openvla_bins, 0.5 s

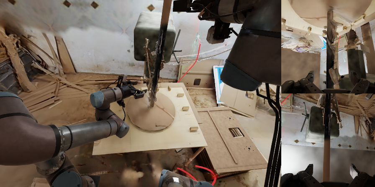R 150 -292 420, -30 -53 80, -95 21 -22, 88. L 8 -44 812, 75 -25 62, -62 -59 51, 87. Camera 905, 3 -68 -73

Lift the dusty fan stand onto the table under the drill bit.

128 128 128 128 128 128 255 129 128 128 128 128 128 254
